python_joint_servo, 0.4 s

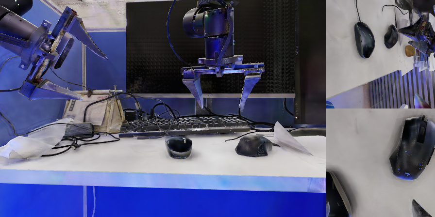R joints 26 120 109 -66 15 49, 432 -140 114, 29 -13 -95, -42 -91 0, 80. L joints -8 84 54 -13 47 -32, 353 125 163, 38 -79 -48, -14 -56 82, 87. Camera -29 -10 120, 100 0 -4, 0 -100 1
right.servo_j([0.461, 2.093, 1.906, -1.147, 0.263, 0.861])
right.gripper.move(0.080)
left.servo_j([-0.134, 1.463, 0.948, -0.232, 0.818, -0.557])
left.gripper.move(0.087)

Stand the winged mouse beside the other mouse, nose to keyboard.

right.servo_j([0.400, 2.074, 1.902, -1.203, 0.297, 0.970])
right.gripper.move(0.081)
left.gripper.move(0.088)
